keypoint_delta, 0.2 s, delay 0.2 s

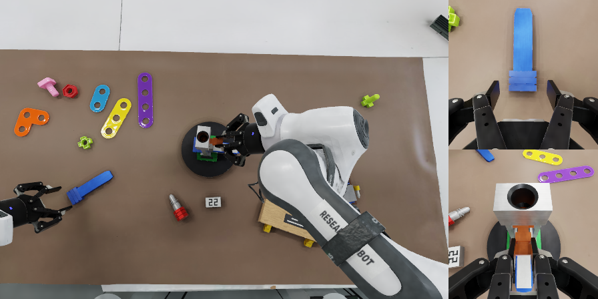R 3 603 117, -67 74 7, 11 1 99, 21. L -478 708 -42, 35 91 22, 56 -1 -83, 68. Camera 765, 2 99 16, 100 -2 0

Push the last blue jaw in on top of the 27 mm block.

R500500500503501521498500480 L501502500504500500500498508
